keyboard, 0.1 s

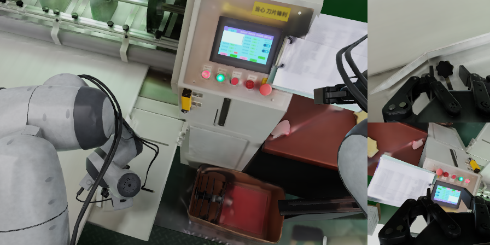R 294 468 269, -1 89 45, -100 2 -7, 58. L -280 1078 243, -38 89 25, 56 0 83, 50. Camera 1098, 0 91 41, 100 0 0

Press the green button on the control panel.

R> a4 f5 w4 x42 L> d1 r1 s1 x1
